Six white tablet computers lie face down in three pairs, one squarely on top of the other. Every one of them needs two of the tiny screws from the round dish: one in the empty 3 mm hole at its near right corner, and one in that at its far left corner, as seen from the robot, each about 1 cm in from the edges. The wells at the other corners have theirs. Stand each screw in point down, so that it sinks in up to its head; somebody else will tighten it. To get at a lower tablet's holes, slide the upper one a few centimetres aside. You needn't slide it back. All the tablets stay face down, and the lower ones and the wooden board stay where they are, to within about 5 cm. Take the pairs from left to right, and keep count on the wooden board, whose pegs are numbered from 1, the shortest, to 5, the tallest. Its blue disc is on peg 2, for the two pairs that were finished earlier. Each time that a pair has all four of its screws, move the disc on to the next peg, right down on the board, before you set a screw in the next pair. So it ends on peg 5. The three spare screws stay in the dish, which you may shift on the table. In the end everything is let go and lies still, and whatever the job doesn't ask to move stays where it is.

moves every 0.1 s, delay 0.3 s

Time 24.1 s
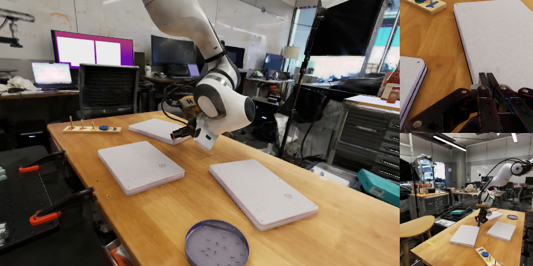C520 R481572437434549557566500575002e450451366

R500502499
R500502499501500501498
R500501500502500501498
hold
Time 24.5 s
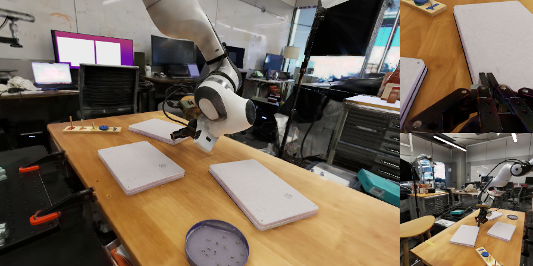C520 R482572436433547558566501575002e451453365

R500501500502500501498
hold
R500502500502500501498
hold
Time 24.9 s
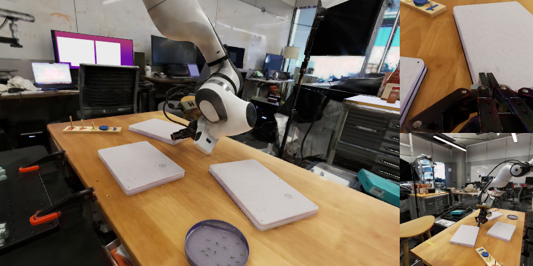C520 R482573436433546559566501575002e452454365

hold
hold
hold
hold
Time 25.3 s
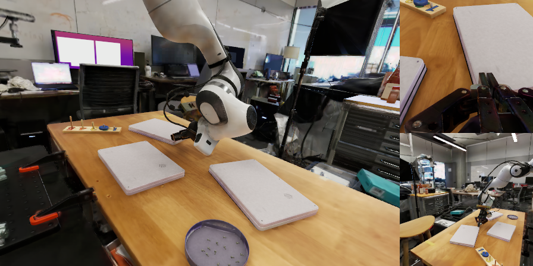C520 R482573436433544559566500575002e452454365

hold
R499500500500500501527
R499500500500500501527
R499500500500500501525
R500500499500500500516
